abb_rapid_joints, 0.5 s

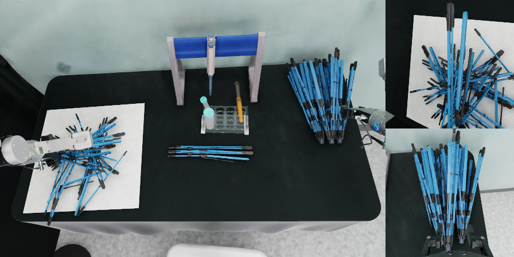R joints 40 69 -41 -98 101 46 -35, 531 -396 182, 64 -2 -77, -5 -100 -2, 40. L joints -120 92 129 -106 -2 31 -55, 416 466 169, 39 10 -91, -88 -23 -41, 21. Camera 152 -11 876, 42 10 -90, 3 -100 -9
T_ROB_R: MoveAbsJ [39.9,69.1,-41.4,-97.7,100.7,45.6,-34.8], vmax, fine, tool0;
T_ROB_R: g_MoveTo 39.8;
T_ROB_L: MoveAbsJ [-119.9,91.8,128.9,-105.6,-2.2,31.0,-54.7], vmax, fine, tool0;
T_ROB_L: g_MoveTo 20.9;

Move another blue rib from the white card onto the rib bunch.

T_ROB_R: g_MoveTo 39.5;
T_ROB_L: MoveAbsJ [-118.5,88.4,129.3,-107.9,-4.6,34.5,-53.0], vmax, fine, tool0;
T_ROB_L: g_MoveTo 0.0;
